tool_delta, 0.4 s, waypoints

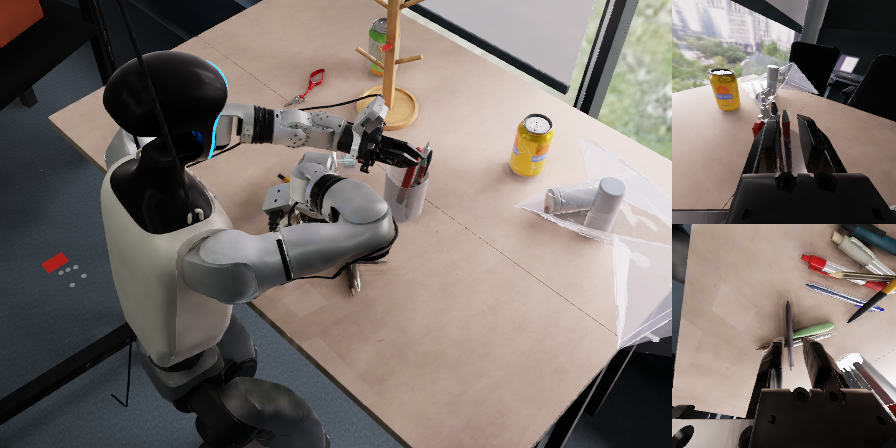R -19 1000 801, 4 100 4, 19 -5 98, 20. L 133 935 923, 95 10 -29, -28 -14 -95, 19. Camera 1069, 0 77 64, 100 0 0

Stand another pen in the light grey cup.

R503498512506489491499 L533503471497490506499
